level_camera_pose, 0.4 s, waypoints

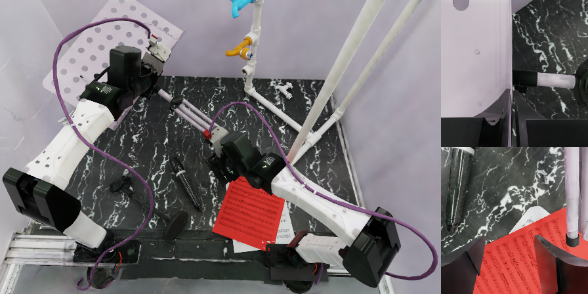R 27 728 327, -46 75 47, 71 -1 70, 56. L -209 587 560, 16 50 85, 83 40 -39, 3. Camera 878, 2 87 49, 100 -3 0
R507682332454575547571499570056 L448647390516550585583540461003

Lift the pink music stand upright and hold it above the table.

L447637393519539590582545463000
